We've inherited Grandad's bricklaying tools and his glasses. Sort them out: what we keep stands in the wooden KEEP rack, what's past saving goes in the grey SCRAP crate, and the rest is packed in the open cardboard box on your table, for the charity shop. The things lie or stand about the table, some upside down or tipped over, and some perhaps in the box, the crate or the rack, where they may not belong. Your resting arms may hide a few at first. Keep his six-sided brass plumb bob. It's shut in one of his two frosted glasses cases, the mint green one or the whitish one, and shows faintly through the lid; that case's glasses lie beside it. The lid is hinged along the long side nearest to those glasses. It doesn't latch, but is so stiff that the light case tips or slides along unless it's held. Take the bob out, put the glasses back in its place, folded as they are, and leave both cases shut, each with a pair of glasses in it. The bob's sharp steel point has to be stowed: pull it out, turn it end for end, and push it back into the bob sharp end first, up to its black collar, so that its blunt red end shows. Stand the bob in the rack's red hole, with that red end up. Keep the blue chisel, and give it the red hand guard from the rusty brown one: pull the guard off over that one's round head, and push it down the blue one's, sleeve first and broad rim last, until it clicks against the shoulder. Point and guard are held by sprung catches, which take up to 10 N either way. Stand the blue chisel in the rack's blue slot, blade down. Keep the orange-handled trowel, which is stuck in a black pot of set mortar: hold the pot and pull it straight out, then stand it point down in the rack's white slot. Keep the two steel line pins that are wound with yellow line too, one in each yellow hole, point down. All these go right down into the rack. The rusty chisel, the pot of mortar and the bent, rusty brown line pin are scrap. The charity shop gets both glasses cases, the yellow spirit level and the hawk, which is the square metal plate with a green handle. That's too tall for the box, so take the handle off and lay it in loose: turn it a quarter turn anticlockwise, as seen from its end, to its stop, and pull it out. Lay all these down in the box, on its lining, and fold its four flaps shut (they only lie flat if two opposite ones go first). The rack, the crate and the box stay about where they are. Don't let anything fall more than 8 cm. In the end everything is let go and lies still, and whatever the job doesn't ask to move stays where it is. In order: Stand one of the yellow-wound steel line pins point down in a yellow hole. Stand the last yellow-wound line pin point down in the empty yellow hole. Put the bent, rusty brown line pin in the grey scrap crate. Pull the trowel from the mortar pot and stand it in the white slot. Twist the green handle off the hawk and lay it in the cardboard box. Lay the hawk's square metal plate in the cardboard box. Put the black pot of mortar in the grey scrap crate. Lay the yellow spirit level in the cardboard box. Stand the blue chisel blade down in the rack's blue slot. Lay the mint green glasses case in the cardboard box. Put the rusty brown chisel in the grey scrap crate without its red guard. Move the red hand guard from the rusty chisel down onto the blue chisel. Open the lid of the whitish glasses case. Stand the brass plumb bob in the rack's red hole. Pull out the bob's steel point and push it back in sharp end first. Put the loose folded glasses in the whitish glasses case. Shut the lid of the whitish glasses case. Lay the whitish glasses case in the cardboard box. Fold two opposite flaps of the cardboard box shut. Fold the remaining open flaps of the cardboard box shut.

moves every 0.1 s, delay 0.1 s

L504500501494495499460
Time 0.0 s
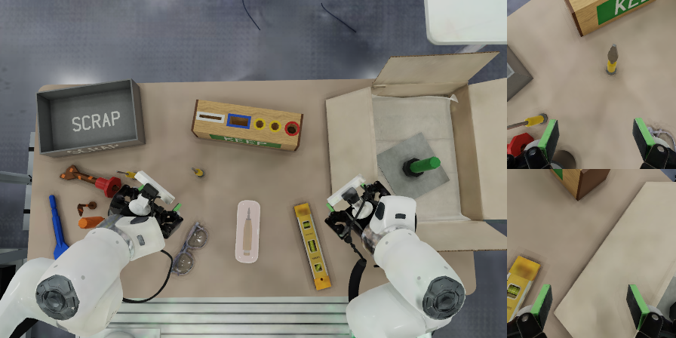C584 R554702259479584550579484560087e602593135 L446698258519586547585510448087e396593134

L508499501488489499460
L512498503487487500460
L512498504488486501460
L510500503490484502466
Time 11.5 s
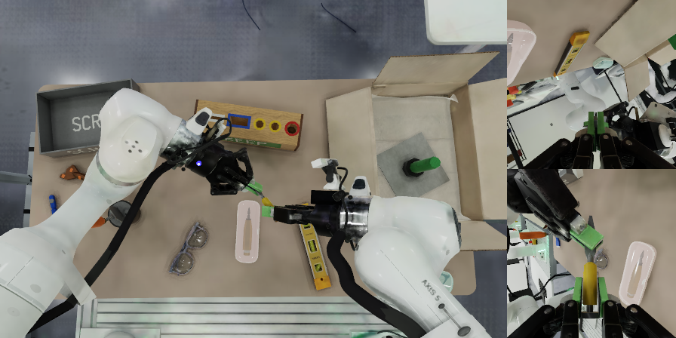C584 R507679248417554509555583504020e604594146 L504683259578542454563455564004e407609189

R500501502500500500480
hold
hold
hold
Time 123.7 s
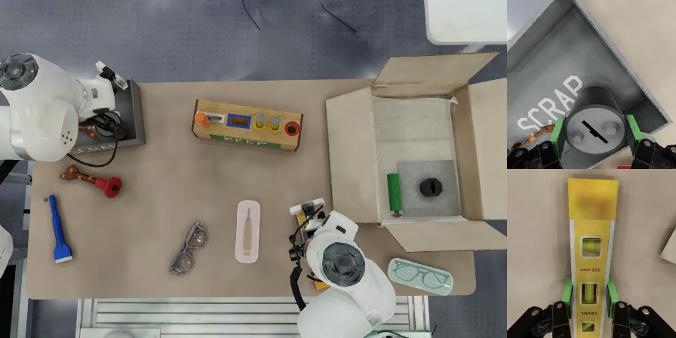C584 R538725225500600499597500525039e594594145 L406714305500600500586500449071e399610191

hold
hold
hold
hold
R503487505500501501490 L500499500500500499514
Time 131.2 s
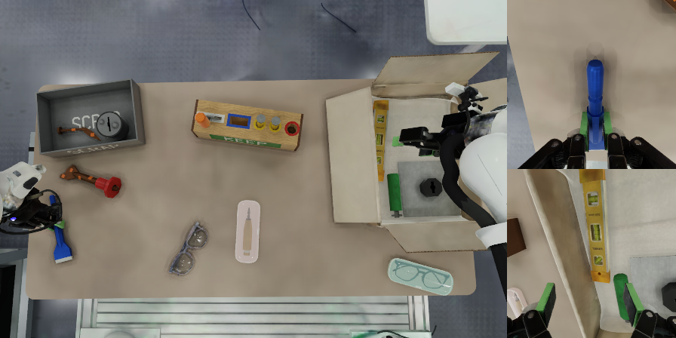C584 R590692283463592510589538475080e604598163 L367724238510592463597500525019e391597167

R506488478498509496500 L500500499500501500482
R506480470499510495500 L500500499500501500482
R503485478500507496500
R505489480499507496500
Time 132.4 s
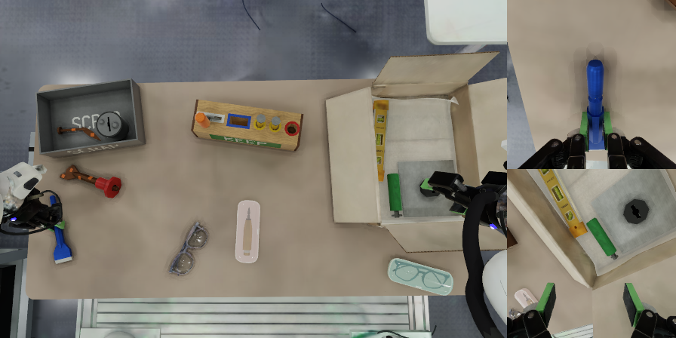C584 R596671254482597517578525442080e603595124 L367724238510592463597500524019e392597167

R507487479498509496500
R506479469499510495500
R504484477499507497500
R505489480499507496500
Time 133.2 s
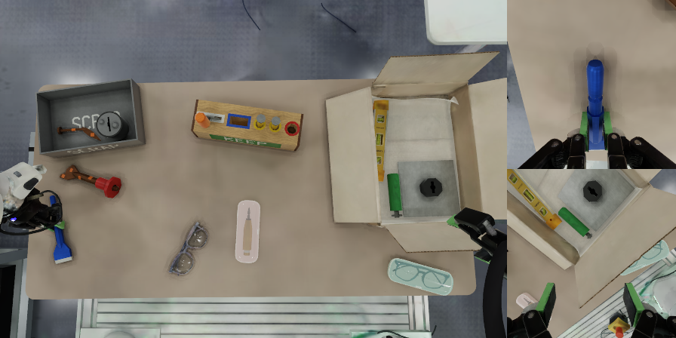C584 R599658234496598518563517424080e598601103 L367724238510592463597500524019e392597167

R507486478498510496500
R507477470499511495500
R504483478499507497500
R505489480498507497500
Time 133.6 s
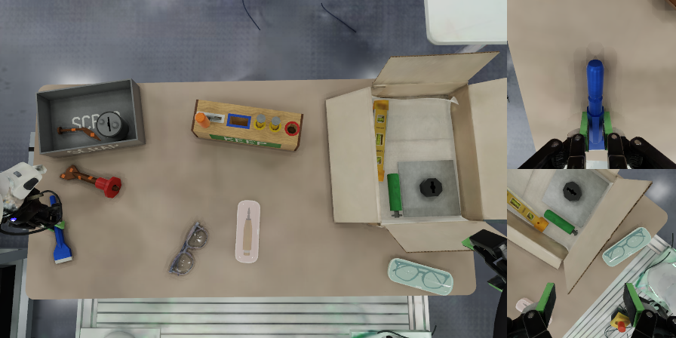C584 R601652226502599517554513417080e595605096 L367724238510592463597500524019e392597167

R508488477498510496500
R507481467499511495500
R503487476500507497500
R505505480499508496500
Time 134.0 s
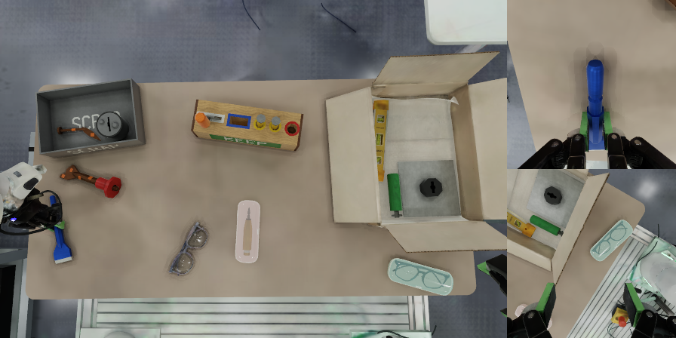C584 R603646215509598515544510411080e591609090 L367724238510592463597500524019e392597167

R507518477498511495500
R507518471498512494500
R504522481499511495500
R503531494499510496500
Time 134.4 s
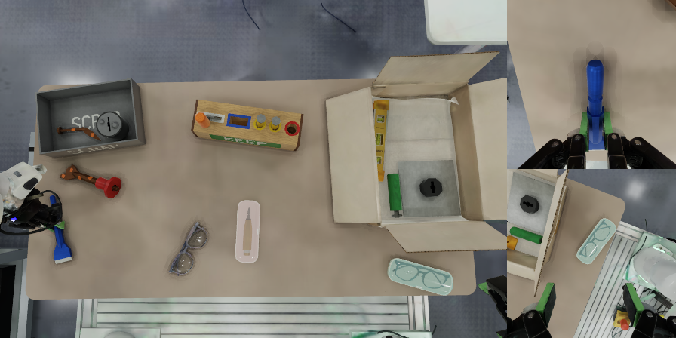C584 R605652206517598511530505405080e586616083 L367724238510592463597500524019e392597167

R503538500499511496500
R502523498500507497500
R500521499500507497500
R500527500500510497500
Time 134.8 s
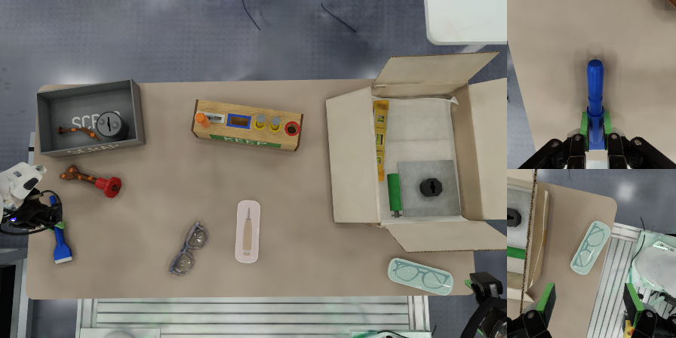C584 R606665204524597507516503401080e582618082 L367724238510592463597500524019e392597167

R501537501499511495500
R501524501500506497500
R500521501499506497500
R500527500499510497500
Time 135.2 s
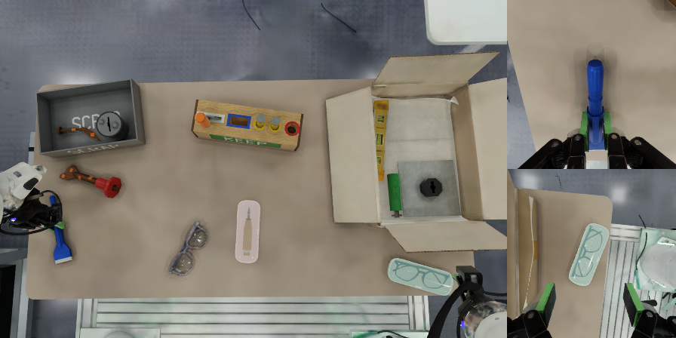C584 R606677204529596503504501400080e578619083 L367724238510592463597500524019e392597167

R500537501499511495500
R500524503500507497500
R500522501499507497500
R499527500499509497500
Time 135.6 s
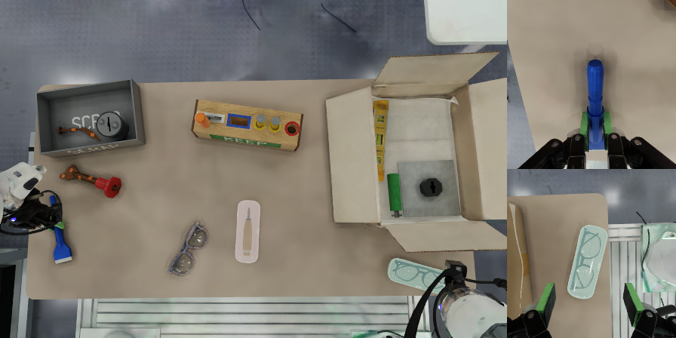C584 R606689204534594498493500400080e575617086 L367724238510592463597500524019e392597167

R500536501499510496500
R501524503500507497500
R500517502499504498500
R499516501500504499500
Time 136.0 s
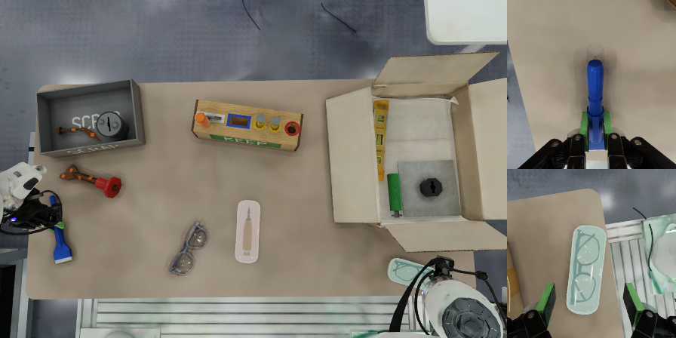C584 R607700204538592493481500402080e572614091 L367724238510592463597500524019e392597167

R500518501500504499500
R501514501500503499500
R500510501
R499509501500502499500
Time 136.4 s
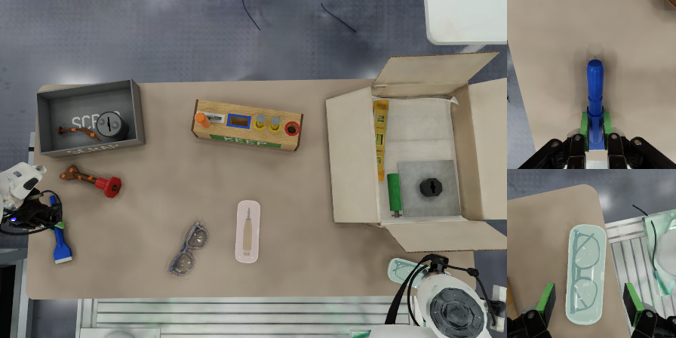C584 R607707204539592491476500403080e572612094 L367724238510592463597500524019e392597167

R499508501
R499507502499502499500
R500507502
R500507502500502500500
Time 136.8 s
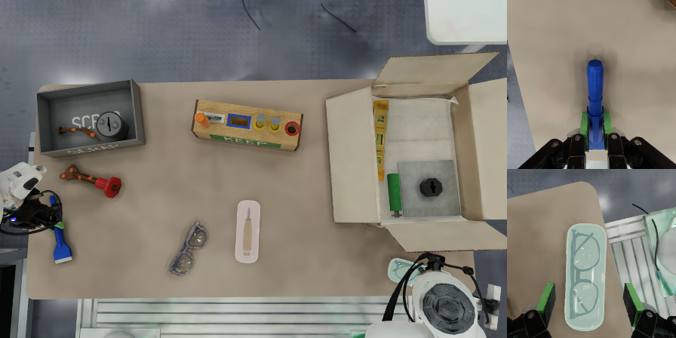C584 R607710204540591489474500403080e571611096 L367724238510592463597500524019e392597167

R499504501
R499502500
hold
hold
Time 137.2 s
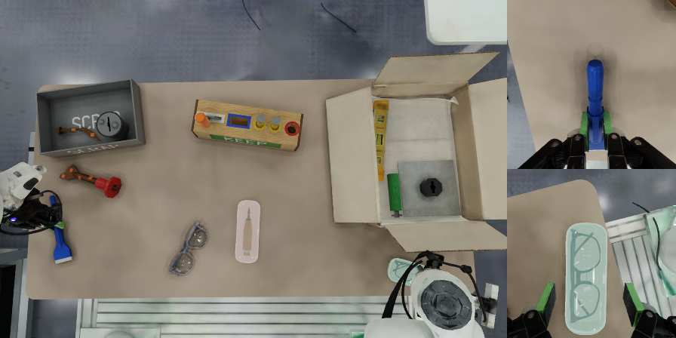C584 R607711204539591489473500404080e571610099 L367724238510592463597500524019e392597165

hold
R499507502499500499500 L508487498
R500513502 L516475496
R501517503 L521466493
R503513503 L525475491502500500490
R501510502 L529486490504501500490
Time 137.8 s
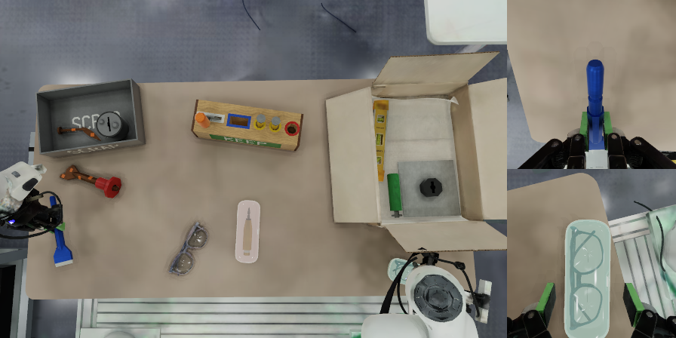C584 R607717204540591488473500404080e571608102 L374713237510593464597499524019e394595158

R501509501 L535490489504501501490
R501507500 L524491492503501501490
R501507500 L522492493504501500490
R501508501 L526493492505501500490
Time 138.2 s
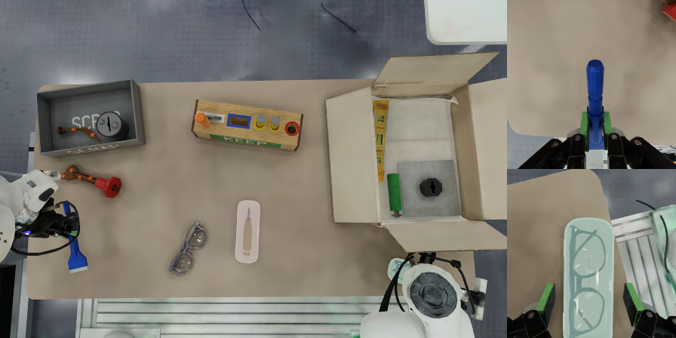C584 R608720204540591488473500404080e571607105 L385710234508595470598499522019e397593147

R501510501 L535490489506502500490
R501507501 L525492492504502500490
R501503501500500499460 L521494493504501500490
R500500500500500499460 L526493493505501500490
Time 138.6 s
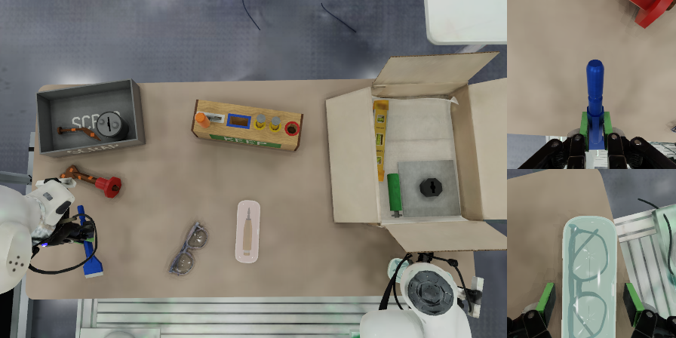C584 R608723204540591488473500404077e571606107 L397708231507597476598497519019e399593137

R501500500500500499460 L537489490507502500490
R501499500500500500460 L525491491505501500490
R501499500500500500460 L522494495505501500490
R501499500500500500460 L527493498506502500490
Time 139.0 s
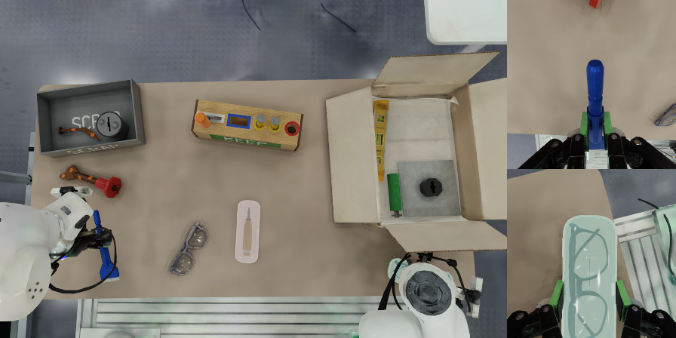C584 R608723204540591488473500404060e571606107 L408704228507598483599496516019e400594128

R501500500500500499460 L537490496507502500490
L524492495505501500490
L520493502505501500490
L526492507507502500490
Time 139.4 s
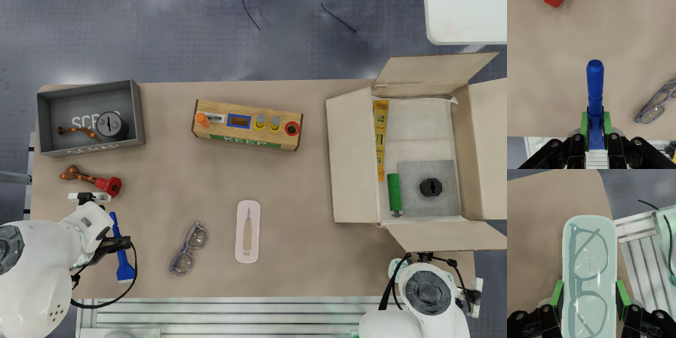C584 R608723204541590488473500404060e571606107 L419701228506599492599495513019e400595121

L536489508508502500490
L524492504505501500490
L518493511505501500490
L522491519507502500490
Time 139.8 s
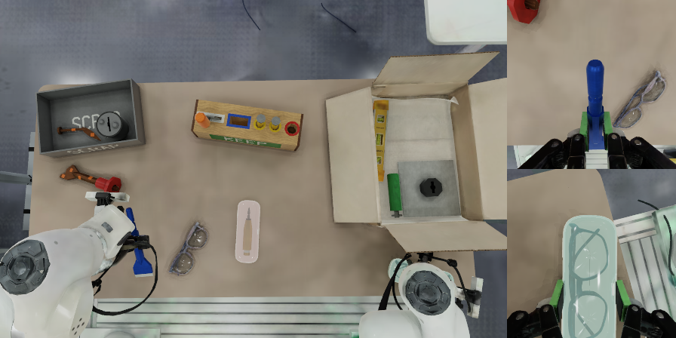C584 R608723204541590488473500404060e571606107 L431698232506600502599494509019e401595120

Re495503499 L530490523509502500490
Re495503499 L520494514506501500490
L515494517506501500490
L517492523508502500490
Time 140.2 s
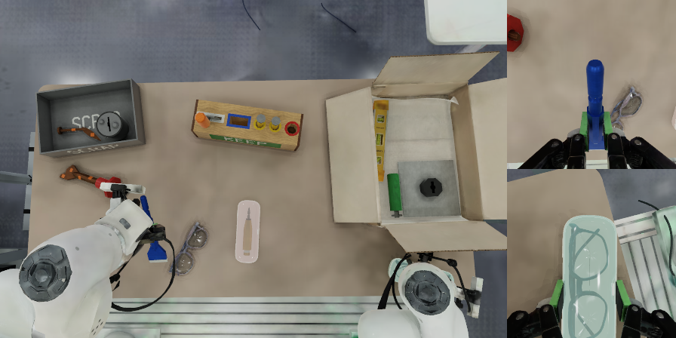C584 R608723205541590488472500404060e570606107 L440694239506599513600493505019e402595123

L524491529510502500490
L515495519506501500490
L514494519507501500490
L516491525509501501490
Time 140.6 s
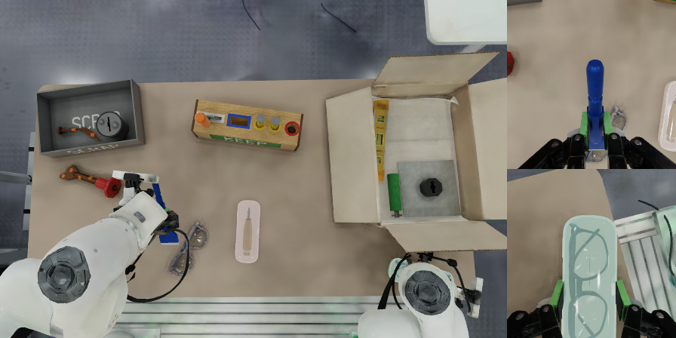C584 R608723204541590488472500404060e570606107 L447692248507597523600492502019e403594127

L523491530511502500490
L515495520506501500490
L513494520508501500490
L517491524510502501490
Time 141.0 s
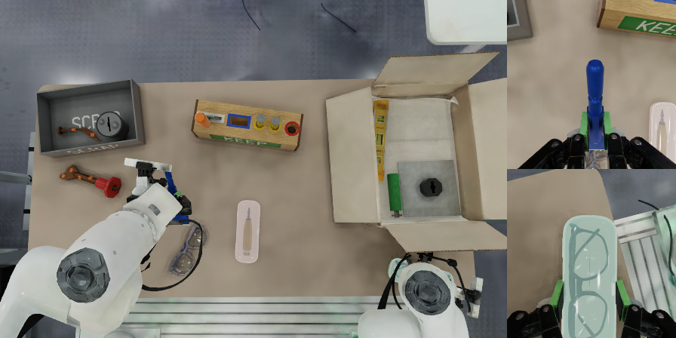C584 R608723204541590488472500404060e570606107 L455689259508593536600492498019e406593133

L524491530512502500490
L514496521507501500490
L513493521509500500490
L517490524512501500490
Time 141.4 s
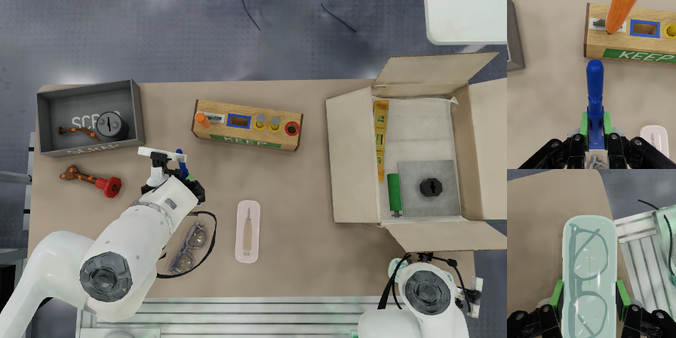C584 R608723204541590488472500404060e570606107 L462686268509587548600493494019e408593139

L524490530514502500490
L513497520507501500490
L512494520508500500490
L518490523512501500490
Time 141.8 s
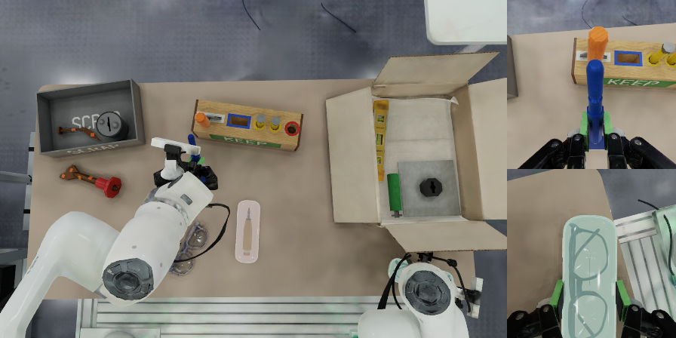C584 R608723204541590488472500404060e569606107 L469683278510579560599494491019e410594147

L523490529514501499490
Re495503499 L519494528512501499490
Re495503499 L511493519509501500490
L514493517510501500490
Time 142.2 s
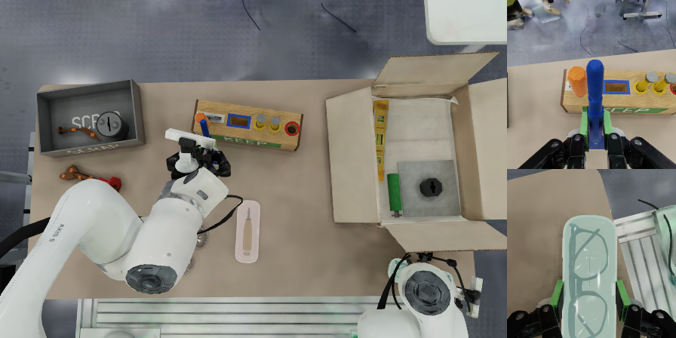C584 R608723204541590488472500404060e569607107 L477680287513568573599495487019e410595156

L509494513507500500490
L512493518509500499490
L514493522511500500490
L519492525514500500490
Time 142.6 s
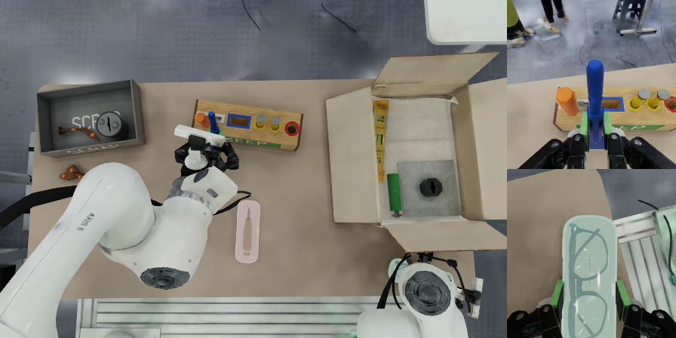C584 R608723204541590488472500404060e568607106 L481678294513558580599497486019e407597164

L518492523512500499490
L510493516508501499490
L507497513507501500490
L507500511506500500490
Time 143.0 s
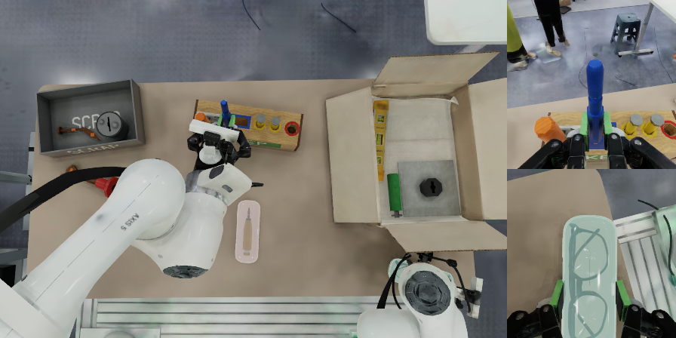C584 R608723204541590488473500404060e568607107 L486677300514548586599499484019e405599173

L508503510506499499490e504505511
L505500509505500499490e504504507
L504498508505500500490
L504499507504500500490
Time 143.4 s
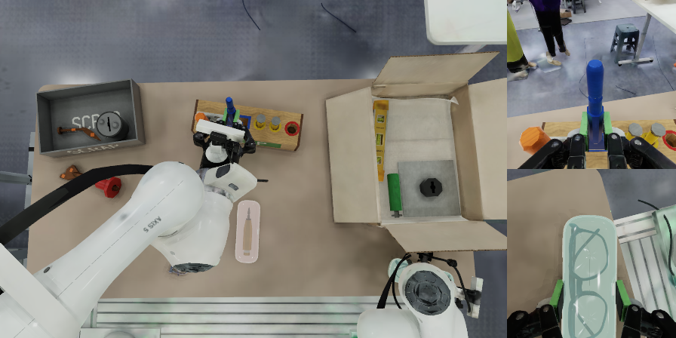C584 R608723204541590488472500404060e568607107 L489679303515542590599500484019e405601177

L504500508503500500490
L505499507504500499490
L503498505503500499490
Re495503499 L502498503
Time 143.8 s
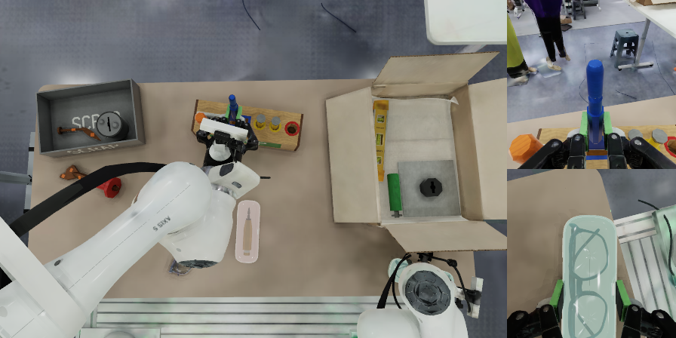C584 R608723204541590488472500404060e568607107 L491680305515539591599500484019e405603180

Re495503499 L500496502
L500496502
L500497501
L500497501
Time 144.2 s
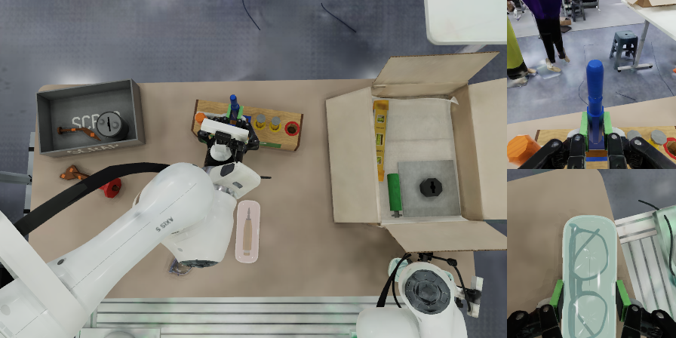C584 R608723205541590488473500404060e567608107 L491680306515538591599500484019e405603180

L500497501
hold
hold
hold
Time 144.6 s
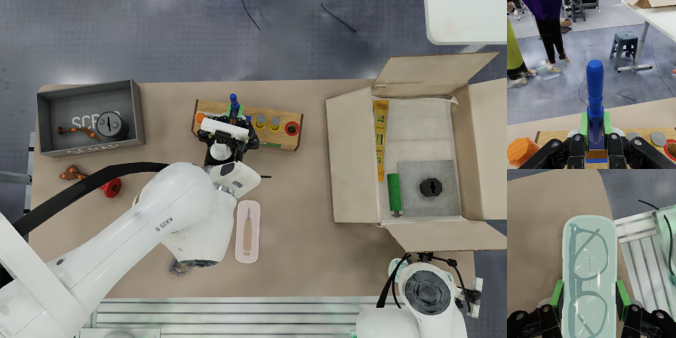C584 R608723204541590488472500404060e567608105 L491679306515538591599500484019e405603180

hold
R500485497 L500503500
R500470495 L501507500499500500490
R498471495 L501507500
R498474494 L501508501
R502473495 L501508501
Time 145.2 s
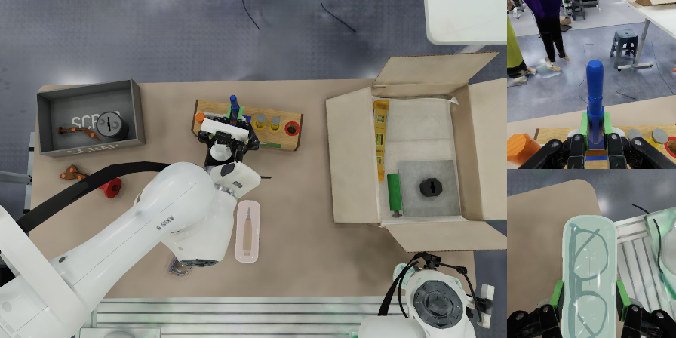C584 R608713202541590489473500404060e567613097 L491681306515539591599500484019e405603181

R502473496 L502508501
R500473497 L501508500
R501471500500499500490 L501508500
R502461501500498500490 L501508499
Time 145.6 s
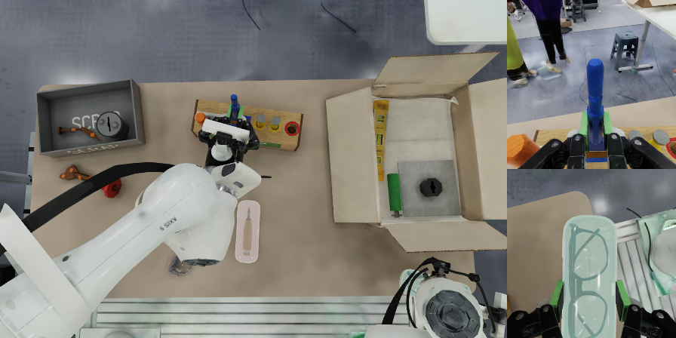C584 R608701201541591489473500404060e567617091 L491681306515538591599500484019e405604181

R502474499 L501508499
R502477499 L501508499
R502472501499499499490 L501508499
R502460501499498500490 L501508499
